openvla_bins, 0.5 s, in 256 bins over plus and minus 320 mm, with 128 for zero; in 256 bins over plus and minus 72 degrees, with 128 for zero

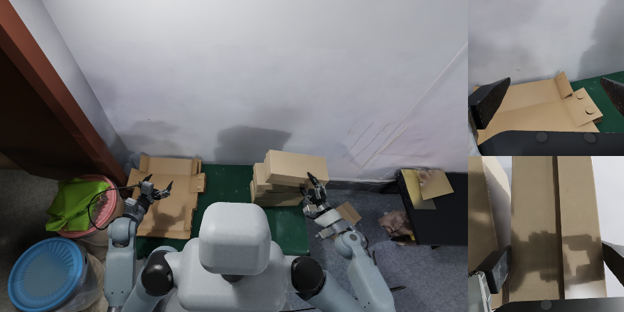R 284 92 1114, -46 -80 40, 19 -52 -83, 91. L -321 97 1221, 30 -61 73, 95 28 -16, 101. Camera 1606, 2 -53 -85

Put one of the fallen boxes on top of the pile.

120 130 132 128 138 115 213 128 128 128 128 128 128 255
